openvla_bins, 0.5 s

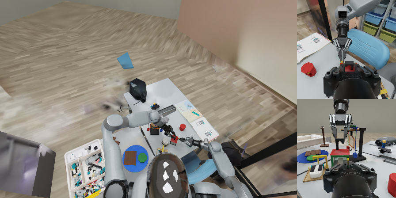R 275 358 1223, -90 -13 42, 38 -71 60, 6. L 226 326 1168, 65 66 38, -37 71 -60, 27. Camera 1292, 1 -64 -77

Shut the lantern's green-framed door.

128 128 128 128 127 127 11 128 127 128 128 129 128 0
